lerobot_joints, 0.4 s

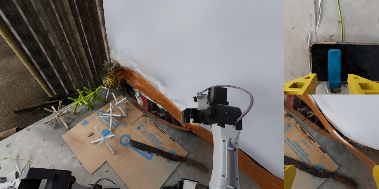R joints -13 77 99 -83 -5 -10, 278 -260 318, 49 -3 -87, -2 -100 2, 94. L joints 92 97 68 -53 12 49, 20 542 87, 19 15 -97, 67 -74 1, 36. Camera -57 23 887, 64 -4 -77, -3 -100 3
{"right_j1.pos": -12.7, "right_j2.pos": 76.7, "right_j3.pos": 98.6, "right_j4.pos": -82.7, "right_j5.pos": -4.6, "right_j6.pos": -10.4, "right_grip.pos": 100, "left_j1.pos": 91.8, "left_j2.pos": 97.0, "left_j3.pos": 68.2, "left_j4.pos": -53.0, "left_j5.pos": 11.5, "left_j6.pos": 49.0, "left_grip.pos": 38}

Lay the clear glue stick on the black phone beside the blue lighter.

{"right_j1.pos": -12.7, "right_j2.pos": 76.7, "right_j3.pos": 98.6, "right_j4.pos": -82.7, "right_j5.pos": -4.6, "right_j6.pos": -10.4, "right_grip.pos": 100, "left_j1.pos": 91.6, "left_j2.pos": 95.7, "left_j3.pos": 68.0, "left_j4.pos": -53.6, "left_j5.pos": 11.6, "left_j6.pos": 49.0, "left_grip.pos": 39}
